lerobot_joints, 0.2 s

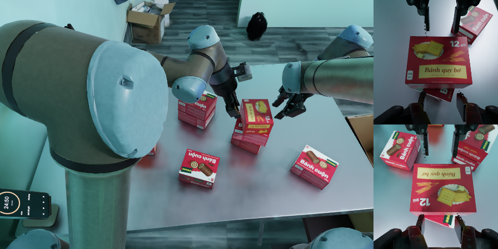R joints -88 -101 -120 -48 115 93, 481 -302 189, 0 42 -91, 100 0 0, 48. L joints -113 -115 -104 -41 67 -115, 483 -164 188, 0 -42 -91, -100 0 0, 48. Camera -111 8 884, 61 -1 -79, 0 -100 0
{"right_j1.pos": -87.6, "right_j2.pos": -101.3, "right_j3.pos": -120.1, "right_j4.pos": -48.3, "right_j5.pos": 114.6, "right_j6.pos": 93.2, "right_grip.pos": 55, "left_j1.pos": -113.2, "left_j2.pos": -114.9, "left_j3.pos": -104.3, "left_j4.pos": -40.5, "left_j5.pos": 67.5, "left_j6.pos": -114.8, "left_grip.pos": 55}

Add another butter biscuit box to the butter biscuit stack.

{"right_j1.pos": -87.8, "right_j2.pos": -103.5, "right_j3.pos": -120.7, "right_j4.pos": -45.7, "right_j5.pos": 114.6, "right_j6.pos": 93.0, "right_grip.pos": 55, "left_j1.pos": -113.3, "left_j2.pos": -116.6, "left_j3.pos": -104.7, "left_j4.pos": -38.4, "left_j5.pos": 67.5, "left_j6.pos": -114.9, "left_grip.pos": 55}
